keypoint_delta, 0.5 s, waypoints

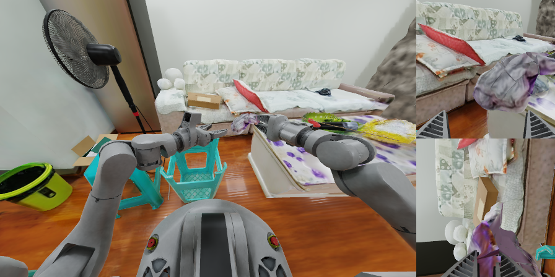R 235 284 507, -27 26 93, 7 97 -25, 16. L 45 313 473, 62 28 73, 78 -9 -62, 83. Base. Camera 982, 0 62 79, 100 0 0

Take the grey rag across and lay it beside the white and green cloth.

R478498515494515493492484501 L531481508501518491496508501 B500500500
